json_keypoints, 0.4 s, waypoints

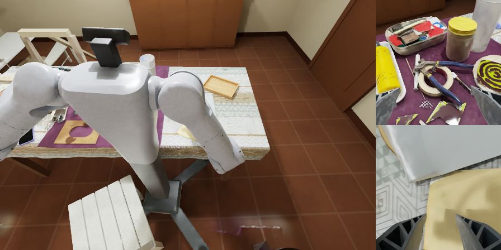R 260 -177 70, 20 5 -98, -31 -94 -11, 31. L 351 398 200, 74 -31 -60, -38 -92 1, 78. Camera -340 -248 821, 59 7 -80, 10 -99 -1
{"right": {"points": [235.8, -183.8, 187.7, 267.6, -153.6, 73.2, 252.0, -201.4, 67.4]}, "left": {"points": [262.5, 435.4, 271.4, 332.4, 352.6, 200.2, 370.0, 443.5, 199.3]}}

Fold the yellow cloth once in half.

{"right": {"points": [244.8, -143.5, 167.0, 254.2, -121.0, 46.8, 234.6, -167.2, 47.1]}}
